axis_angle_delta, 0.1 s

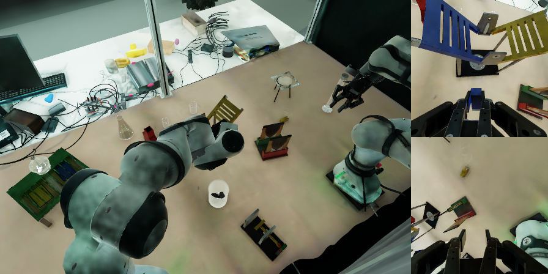R 227 -535 294, 11 40 -91, -70 -61 -36, 40. L 327 18 220, 44 -21 -87, 7 -96 26, 22. Camera -189 381 1154, 52 -29 -80, -49 -87 0

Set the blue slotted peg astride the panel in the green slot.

right position: 0.0 0.0 0.0; gripper: 4.0
left position: 0.0 -4.7 0.3; rotation: 0.02 -0.99 -0.10 4.7; gripper: 0.0
